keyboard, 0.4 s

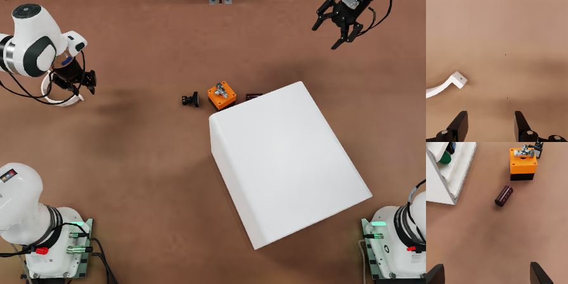R 339 812 689, -48 82 -32, -55 0 83, 89. L -473 928 577, 3 100 -5, 100 -2 8, 52. Camera 1019, -2 93 38, 100 2 0

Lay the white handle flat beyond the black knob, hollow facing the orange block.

L> a59 r4 w1 q16 x1
